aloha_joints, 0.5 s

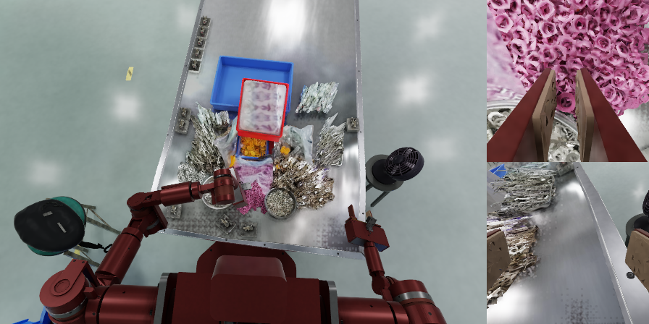R joints 60 -77 -73 -116 38 24 0, 330 -424 81, 91 -2 -41, -16 -93 -32, 74. L joints 30 97 -13 -78 -56 86 -9, 390 35 46, 6 -20 -98, -94 -34 1, 10. Camera 79 4 1167, 37 3 -93, 5 -100 -1
[0.527, 1.685, -0.224, -1.368, -0.973, 1.498, -0.150, 0.14, 1.039, -1.340, -1.267, -2.018, 0.669, 0.423, 0.006, 1.00]

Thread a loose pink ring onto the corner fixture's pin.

[0.533, 1.629, -0.251, -1.422, -0.996, 1.514, -0.119, 0.00, 1.042, -1.340, -1.259, -2.026, 0.670, 0.437, 0.009, 1.00]
